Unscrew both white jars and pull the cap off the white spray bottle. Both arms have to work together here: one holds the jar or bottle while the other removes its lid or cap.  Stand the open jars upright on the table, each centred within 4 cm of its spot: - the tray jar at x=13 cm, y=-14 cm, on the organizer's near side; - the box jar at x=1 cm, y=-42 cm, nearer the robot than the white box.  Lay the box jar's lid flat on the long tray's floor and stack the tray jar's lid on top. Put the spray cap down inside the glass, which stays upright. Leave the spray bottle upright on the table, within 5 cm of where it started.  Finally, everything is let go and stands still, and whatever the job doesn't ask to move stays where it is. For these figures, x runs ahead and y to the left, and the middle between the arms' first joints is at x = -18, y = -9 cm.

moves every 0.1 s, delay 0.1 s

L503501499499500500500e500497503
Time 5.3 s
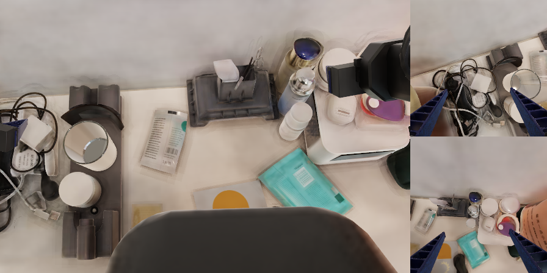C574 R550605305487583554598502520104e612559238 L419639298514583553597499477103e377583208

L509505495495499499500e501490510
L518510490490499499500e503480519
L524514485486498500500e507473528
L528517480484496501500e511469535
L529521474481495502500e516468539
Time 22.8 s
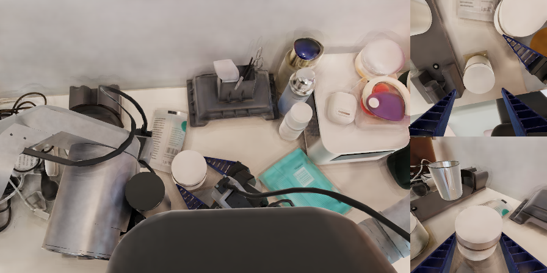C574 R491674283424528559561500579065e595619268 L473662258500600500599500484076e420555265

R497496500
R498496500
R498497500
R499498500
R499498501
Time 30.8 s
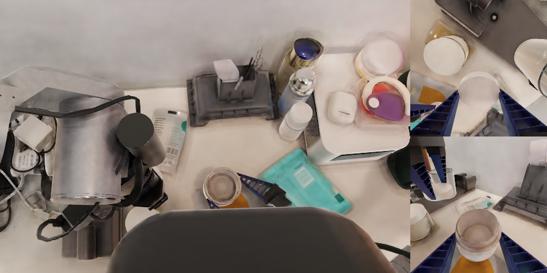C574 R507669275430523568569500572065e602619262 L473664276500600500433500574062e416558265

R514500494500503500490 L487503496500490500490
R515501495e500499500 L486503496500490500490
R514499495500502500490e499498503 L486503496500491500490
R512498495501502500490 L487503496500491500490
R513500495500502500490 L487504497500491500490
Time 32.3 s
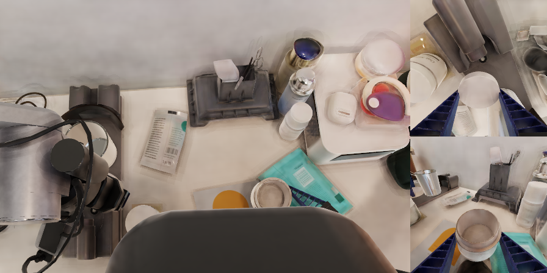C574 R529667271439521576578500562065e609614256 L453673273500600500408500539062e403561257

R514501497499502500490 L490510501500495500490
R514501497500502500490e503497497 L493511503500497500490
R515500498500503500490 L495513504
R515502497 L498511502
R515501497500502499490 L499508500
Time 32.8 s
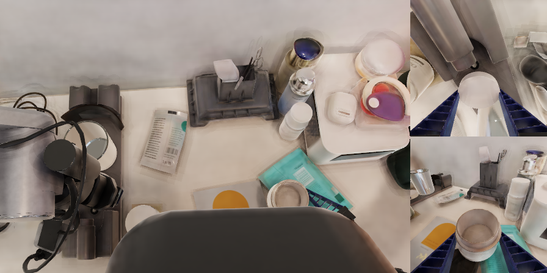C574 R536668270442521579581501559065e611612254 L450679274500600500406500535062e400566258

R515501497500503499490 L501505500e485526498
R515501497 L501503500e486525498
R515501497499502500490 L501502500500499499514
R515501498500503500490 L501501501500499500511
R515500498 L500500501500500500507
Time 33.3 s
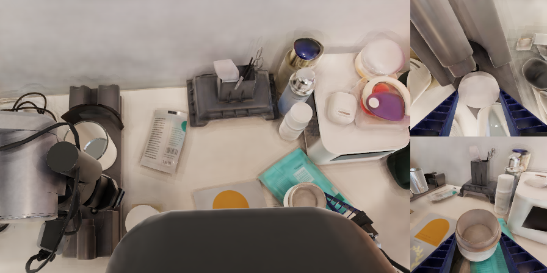C574 R543668269446522581583501555065e614609251 L450681274500600500406500534069e394575257

R515501497500502499490
R515501497500502499490
R514501497499503500490e506493490 L500494499
R516501497e507492489 L501488498e495500494
R515500497500502500490 L501485499e495499493
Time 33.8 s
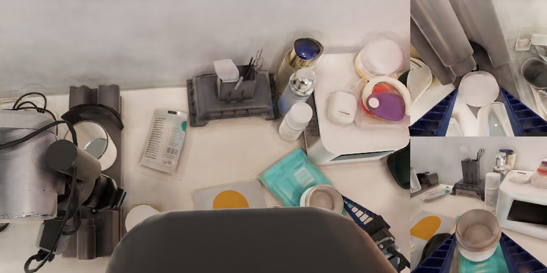C574 R551668268450522584586501552065e616607248 L450679273500600499406500534072e394575256

R515501497500502499490 L501486497
R514501497500503499490 L501486498
R515500497 L503487499
R515500497500502500490 L506487500
R516501498500503500490 L507487500
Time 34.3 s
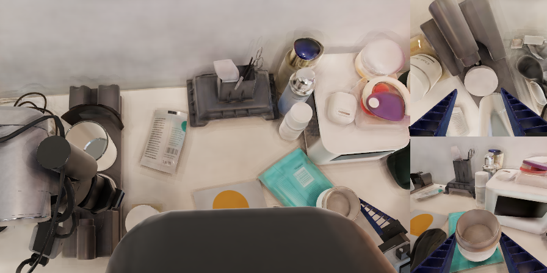C574 R558668267453522586588500548065e618604245 L451672272500600499406500534072e393573254

R514501497 L507487500
R514502496499502499490e505492491 L508488500
R515502497e505492490 L510489501
R515502498499502499490 L510489501
R515502497499503499490 L510489502
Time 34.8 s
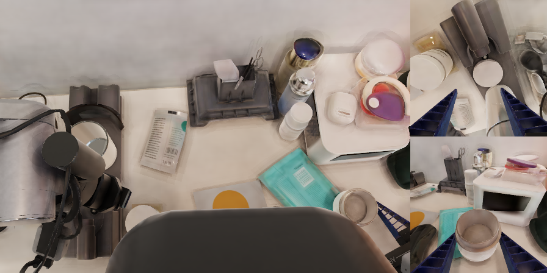C574 R566669267457523587590500545065e619601242 L455666272500600499406500534072e395570255

R515502497 L510489502e517472500
R515503497499502500490 L510489502e523463498
R515503497500502499490 L508489503
R514505497499502499490 L508490503
R513508497498502499490 L510490504e513485500
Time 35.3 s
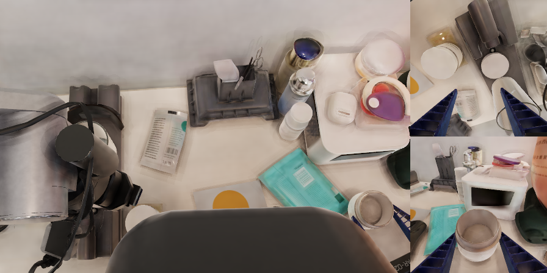C574 R573670266460524589591500541065e620600240 L460661272500600499406500534072e403559256

R512509498498502499490 L510489505e514483499
R512509498498502499490 L509489506
R512509498498501499490 L510490504
R511508498498501499490 L510490504
R507511498 L510490505501500500484e513487498
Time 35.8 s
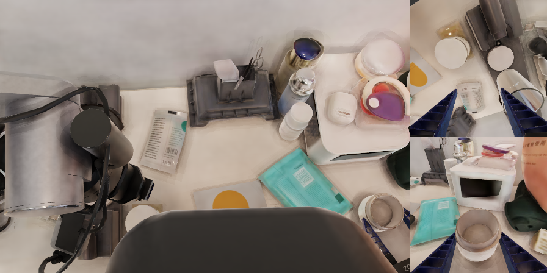C574 R579674265463527589592500538065e620601240 L465656274500600499406500534072e408554256

R504514498 L510490507501500500484e515485497
R501511499 L509490509501500500491
R500508499 L509491508
R500505500 L510491508
R500503500 L510491508e516488497
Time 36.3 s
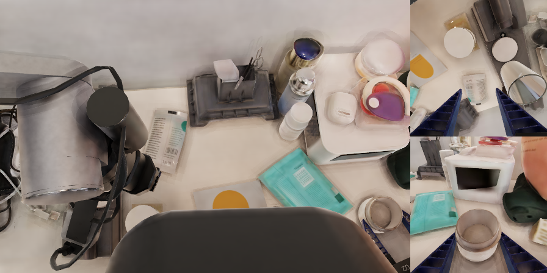C574 R580679265464528589593500538065e619605241 L470651277500600500406500534057e413549256

R500502500499500500516 L510491508e517485495
R500501499499500500516 L509490509
R501500499500500500512 L509491508
L505494505
L502498502e505496498
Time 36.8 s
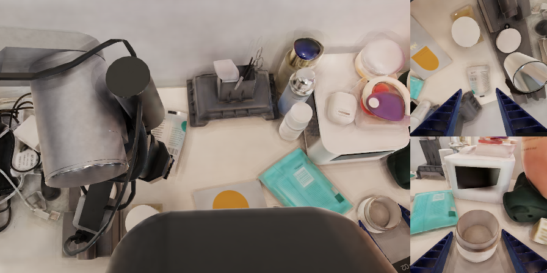C574 R580679265464528589593500538079e619605241 L474647280500600500406500534057e419545255

R500495498 Le506494496
R500490497502500500500
R500489497
R500490497501501501500
R501491497501500501500 Le507493495
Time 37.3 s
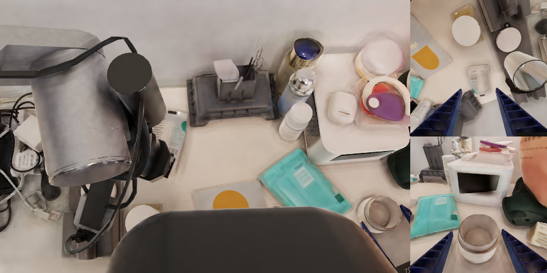C574 R580676264463526589593500538079e620604240 L475646280500600500406500534057e421544254

R500491498502500501500 Le508492494
R501492498 L499499502
R501493497
R501495498501500500500
R500496498501500500481 Le506495496
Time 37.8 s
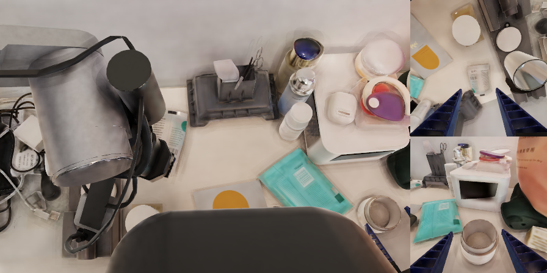C574 R581671263463523590593500538079e621602239 L475646280500600500406500534057e423542253

R499496497500500500481 Le507494495
R500496497500500500489
R501497497
R500497497
R500497497
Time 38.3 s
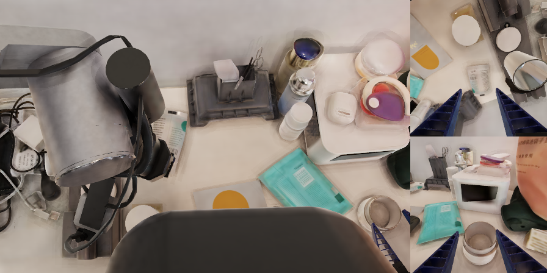C574 R580670262463522590592500538061e621601238 L475646280500600500406500534057e424540252

R501497497e502494495 Le506496497
R501497497 Le506495496
R500497497
R500497497
R500498497
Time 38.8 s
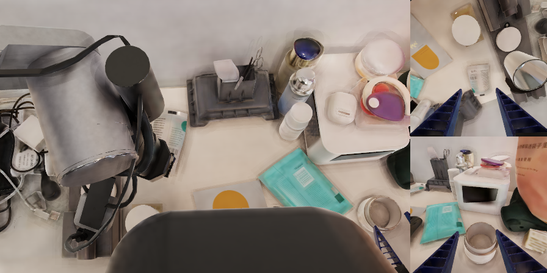C574 R580668261463522590592500538061e622599236 L475646280500600500406500534057e425539251

R500498497
R500497497
R501497497
R501498498
Le504497498
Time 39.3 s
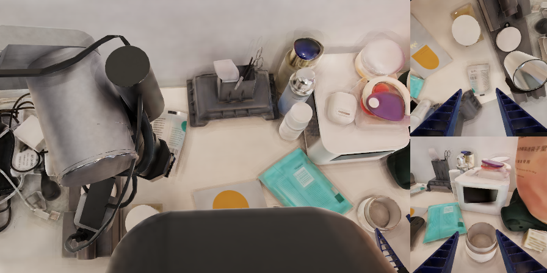C574 R580667260463522590592500538061e622598236 L475646280500600500406500534057e426539251

Le504497498
hold
hold
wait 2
R496501505e499503503
R483505519502501499500e496511511
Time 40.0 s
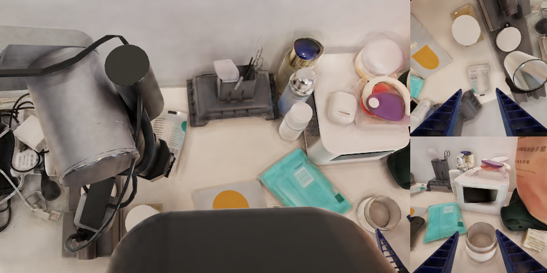C574 R580666260463522590593500538061e621599237 L475646280500600500406500534057e426538250

R465510535504502499500e492523520
R447509544504501501500e486530528
R435506543e481531533
R428501536499498502500e477529534
R427496526497495503500e476525532
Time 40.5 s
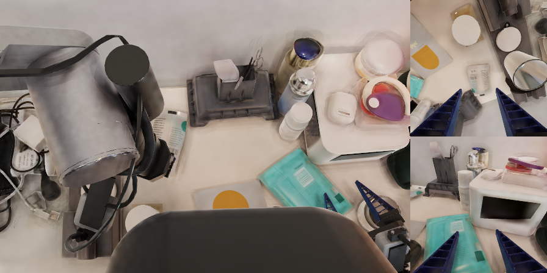C574 R557671277465520591593496537061e615610247 L475646280500600500406500534057e426538250

R439492515497494503500e479518525
R460493507498496502500e486511515
R483497503e494505506
R496500501
hold
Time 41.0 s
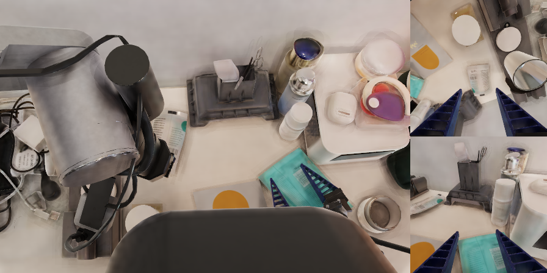C574 R536669282459522588591499542061e607618256 L475646280500600500406500534057e426538251

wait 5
L505502504501502499500e502502503
L518507514504509495500e503507511
L536513526507519490500e505515522
L554517532509526486500e506523531
L570518533511531482500e507532536
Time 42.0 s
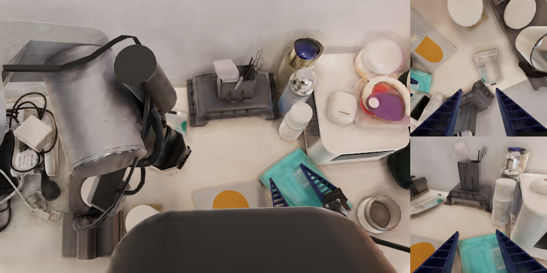C574 R536669282459522588591500542061e607618256 L485650289511599508415505553057e427543256

L580515528513533478500e505539537
L584508521515533474500e503544535
L581501513515530474500e501547531
L572494507515526475500e501547526
L558489503513520477500e499542519
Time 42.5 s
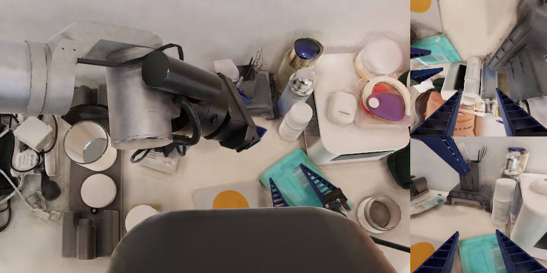C574 R536669282459522588591500542061e607618256 L526653302557581515464508593057e429562273

L541489502510513481500e499534513
L523493501506507489500e499521507
L509498500502503496500e500509503
L503499500
hold
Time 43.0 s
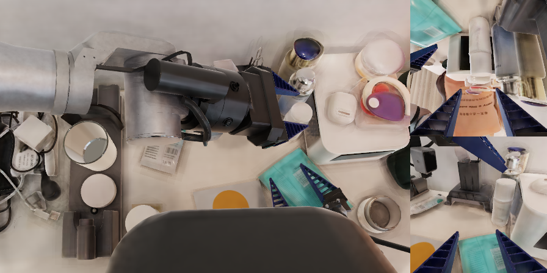C574 R536669282459522588591500542061e607618256 L541650303575565513482500598057e429575278

hold
hold
L502504501500493500493
L505508503500486500493
L507510504501481499500e490563507
L509508507501478497500e497566505
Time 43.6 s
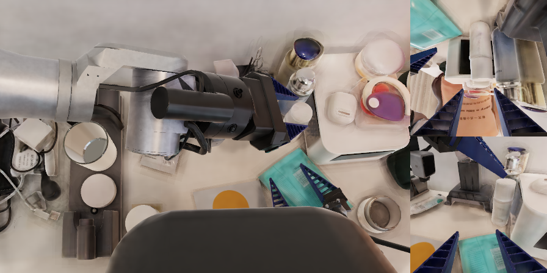C574 R536669282459522588591500542061e607618256 L541653303572566519475500597051e428582279

L507504505500485497500e500548502
L503504498499496498500
L500505501
L500507501
L499505501
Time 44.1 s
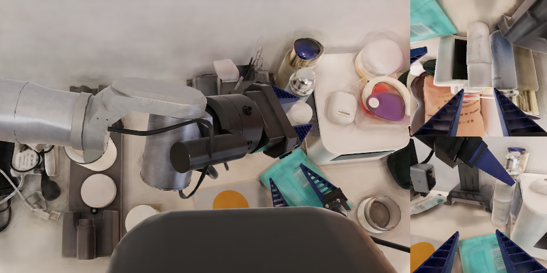C574 R536669282459522588591500542061e607618256 L543656305570564531459500591050e427599280

L499504500
L500502500500500500476
L500501500500500500476
L499501500500500500486
L499501500500500500488
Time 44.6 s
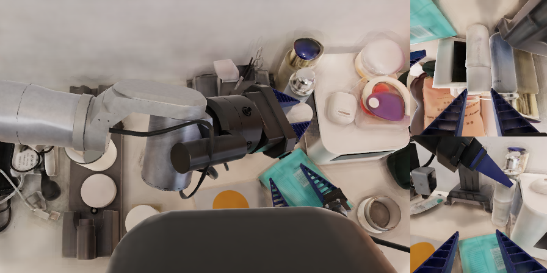C574 R536669282459522588591500542061e607618256 L543657305570564531459500591039e427600280

L499501500500500501488
L499501500500500501488
L498498500
L498496500
L493496497501503500490
L490497494501506500490
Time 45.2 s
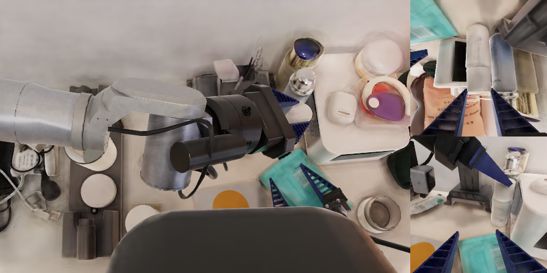C574 R536669282459522588591500542061e607618256 L543656304570564530460500592039e426599280

L487499493500506500490
L488499492500506500490e486492496
L487500492500507500490
L488499492500507500490
L488499494501506500490
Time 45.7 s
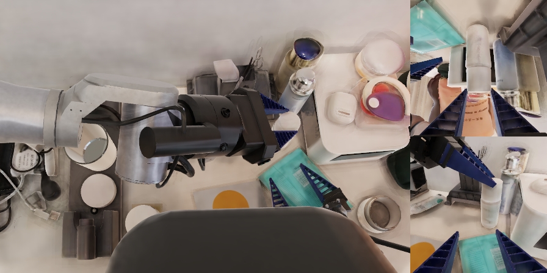C574 R536669282459522588591500542061e607618257 L537656300573564522471500596039e419594278

R498500505 L488499493501506500490
R495501510499500500500 L487500493500506500490
R494500513 L487499493500506500490
R493500513499500500500 L492500497500503501490
R494500514 L497500500
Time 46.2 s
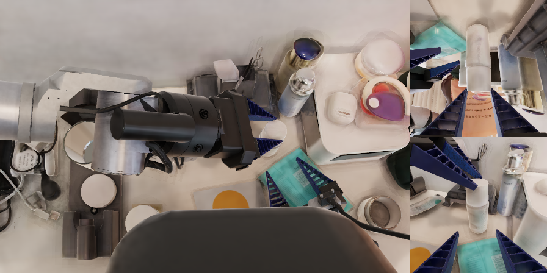C574 R534670286459524588591500542061e606617258 L531656296575564514482500598039e416586276

R493499514
R494500514
R494500514500500500500
R494500514
R493500514499499500500
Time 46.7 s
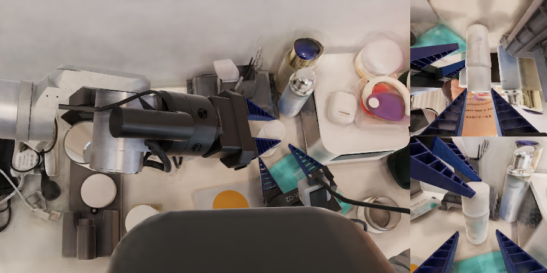C574 R531671293459525588591500542061e604614262 L530655296575565514482500598039e416584276

R494500512
R497498510
R498499507
R498499505
R498499503
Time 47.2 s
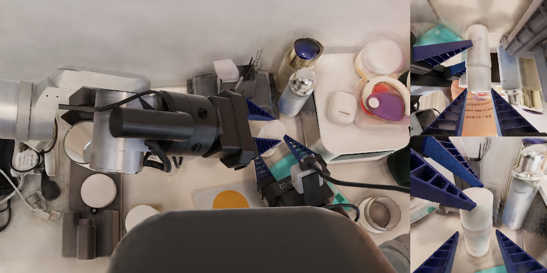C574 R529671297459526587590500543061e603612264 L531655296575565514482500598039e416584276

R499500502501500500468e502502497
R500500501500500500468e502502496
R502500500500501500480
R501499500500501500486
R501499500500500500486
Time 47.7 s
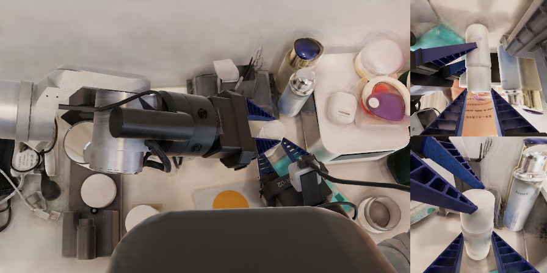C574 R528671298459526587590500543043e603613264 L530655296575565514482500598039e416584276

R501499500500500500486
L500496500
L500492500
L501488500
R502502500 L501486500
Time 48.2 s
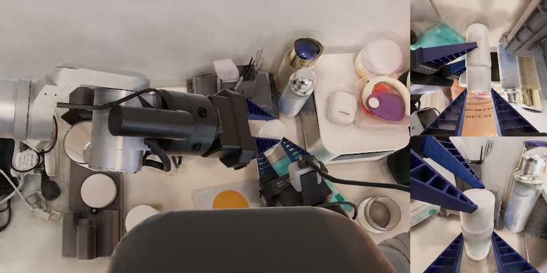C574 R528670298458525587590501543043e603613264 L530654296575565514482500598039e416583275

R503504499 L502485500
R502502499 L501487499
L499491499
L499493500
L499494500
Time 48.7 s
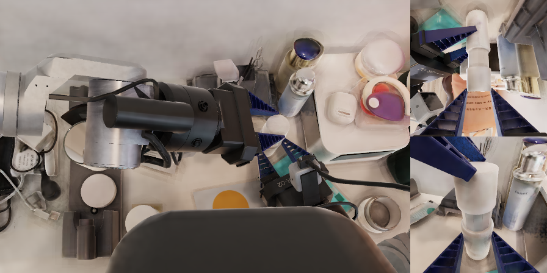C574 R528671298459526587590500543043e603613264 L531648296575564514482500598039e416577274

L499494500e497499499
L500495500e497500499
L500495499
L500496499
L500497499
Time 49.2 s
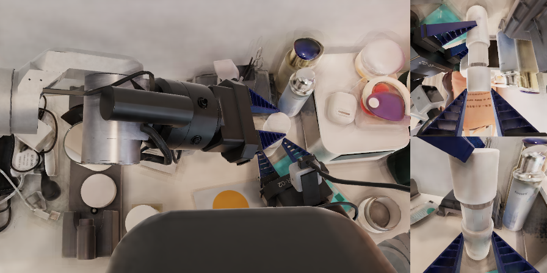C574 R529671298459526587590500543043e603613264 L531645296575564514482500598039e416575274

L499497498
L499497498
L499497498
L499497498
L499497498
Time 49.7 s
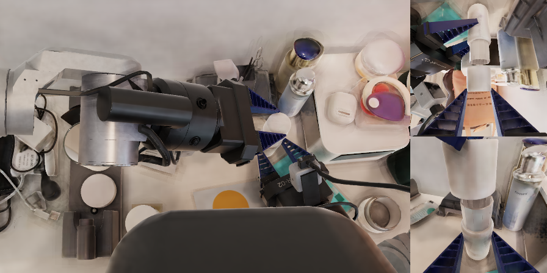C574 R529671298459526587590500543043e603613264 L530643295575565514482500598039e415574273

L499497498
L499497498
L499497498
L499497498
L499497498
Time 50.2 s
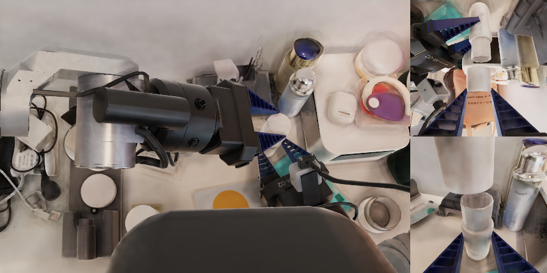C574 R528671298459526587590500543043e603613264 L530642294575565514482500598039e414573272

L500498498
L500499498
hold
hold
hold
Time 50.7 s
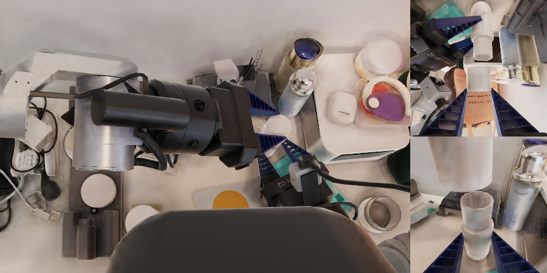C574 R528671298459526587590500543043e603613264 L530641294575565514482500598039e414573272

hold
L497500503e498500499
L488502510502498502490e493499496
L475505520504496505490e487498492
L461508525504495509490e481497488
L450509529504493511490e476497484
L440509529504493512490e473496479
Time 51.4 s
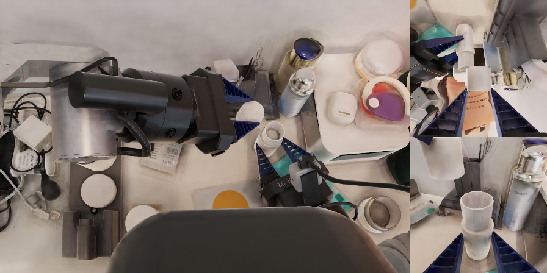C574 R528671298459526587590500543043e603613264 L517643302568571521477492597039e408572267

L432510523502494513490e470496475
L426510515500494514490e470497471
L425509507499495513490e470497467
L427507496497498511490e471498464
L430506486494499510490e473499462
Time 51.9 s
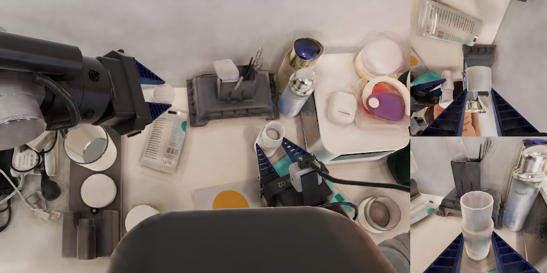C574 R528671298459526587590500543043e603613264 L480647309547584528472484595039e393570252

L436503478493500508490e477500462
L445500473493502505490e480501461
L454498469493503503490e483502463
L463497468493504501490e487502466
L473495470494504499490e490502470
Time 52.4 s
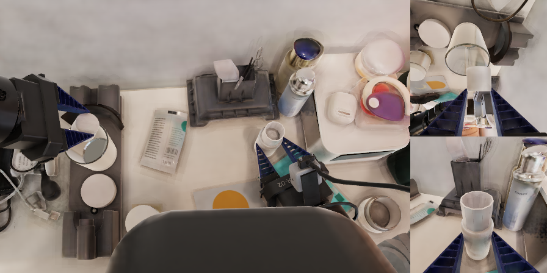C574 R528671298459526587590500543043e603613264 L451648294538591515478493597039e383570233

L480495475496503498490e493502475
L486496481497503498490e495501481
L493498488498502498490e498501490
L498499496e499501496
hold
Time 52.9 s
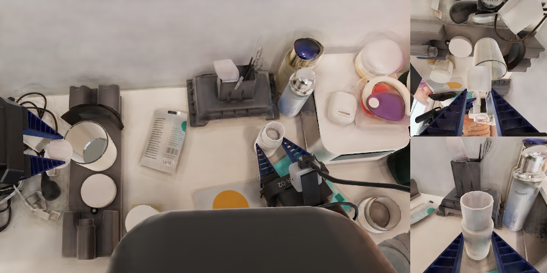C574 R528671298459526587590500543043e603613264 L444646284541591508483499599039e380571223

hold
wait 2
R505500502500501500490 L500503505
R510499504500502500490 L500504511
R512500504500509500490 L501505514
R510501504500515500490 L501505514
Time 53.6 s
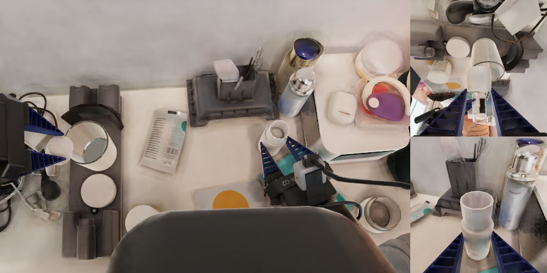C574 R532671299462526589592500539043e604613263 L443647287542591508483499599039e381571225

R505502502500513501490 L501506510
R503500502500509501490 L501505506
R503502502500507500490e496517492 L502506503
R502503501500507500490e497518491 L502507502
R502503501500505500490 L503510501
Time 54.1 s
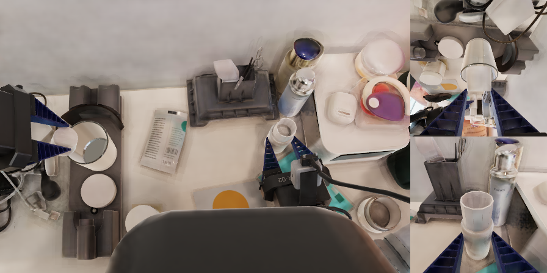C574 R534672300480526594598500521043e599623262 L444649291542590508483499598039e381571229

R500503501 L505512501
R500502501500500500514 L506514500
R500501501500500500512 L506515500
R500500501500500500509 L506515500
Re503501495 L506514500
